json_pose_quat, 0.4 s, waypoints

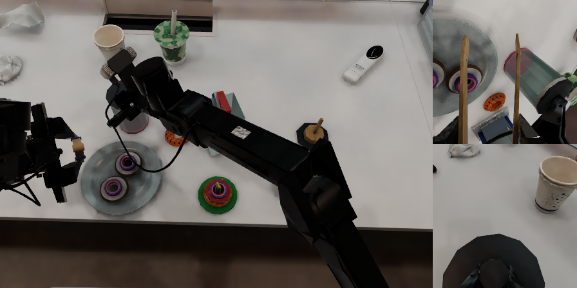R 457 189 127, 56 66 -50, 77 -64 0, 20. L 304 257 148, 53 -19 -82, 84 23 49, 44. Camera 8 -6 737, 47 -1 -88, 1 -100 2
{"right": {"position": [0.457, 0.189, 0.127], "rotation": [0.211, -0.784, -0.368, -0.453], "gripper": 0.020}, "left": {"position": [0.304, 0.257, 0.148], "rotation": [0.278, 0.614, 0.732, 0.101], "gripper": 0.044}}

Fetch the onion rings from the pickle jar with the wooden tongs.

{"right": {"position": [0.457, 0.189, 0.126], "rotation": [0.210, -0.785, -0.365, -0.454], "gripper": 0.059}, "left": {"position": [0.306, 0.260, 0.146], "rotation": [0.270, 0.624, 0.725, 0.110], "gripper": 0.042}}
